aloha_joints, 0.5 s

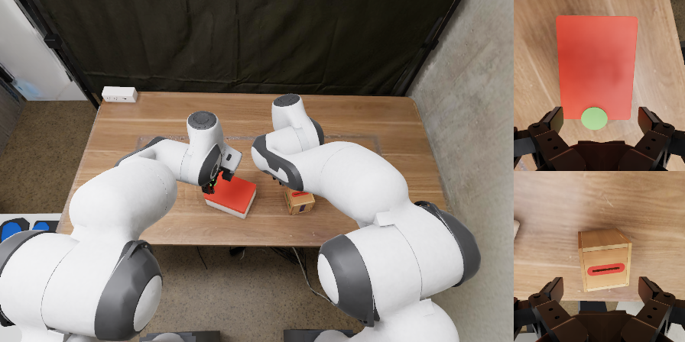R joints 14 16 -1 -116 -8 117 -36, 518 -154 154, -22 -18 -96, 16 -98 14, 85. L joints -8 11 -7 -128 2 139 51, 524 110 147, 0 0 -100, -93 38 0, 85. Camera 80 -10 1050, 47 -1 -88, -1 -100 1
[-0.148, 0.184, -0.121, -2.235, 0.030, 2.420, 0.888, 1.00, 0.237, 0.286, -0.012, -2.027, -0.132, 2.046, -0.626, 1.00]

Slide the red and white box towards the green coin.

[-0.153, 0.216, -0.122, -2.209, 0.036, 2.425, 0.887, 1.00, 0.235, 0.311, -0.006, -2.003, -0.141, 2.040, -0.663, 1.00]
